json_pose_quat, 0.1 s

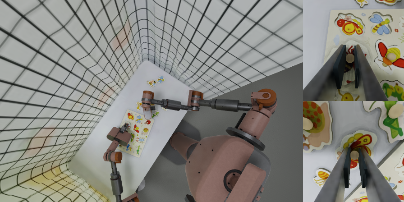R 471 -62 18, -1 0 -100, -69 72 1, 11. L 533 119 39, 13 -63 -77, -98 -20 0, 11. Camera 398 -6 1213, 7 -11 -99, -83 -57 0
{"right": {"position": [0.471, -0.062, 0.018], "rotation": [0.005, 0.373, -0.928, -0.001], "gripper": 0.011}, "left": {"position": [0.533, 0.119, 0.039], "rotation": [0.217, 0.727, -0.596, 0.265], "gripper": 0.011}}

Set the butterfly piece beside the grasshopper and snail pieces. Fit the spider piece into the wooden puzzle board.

{"right": {"position": [0.472, -0.061, 0.021], "rotation": [0.004, 0.369, -0.929, 0.000], "gripper": 0.000}, "left": {"position": [0.533, 0.119, 0.037], "rotation": [0.216, 0.727, -0.595, 0.266], "gripper": 0.000}}
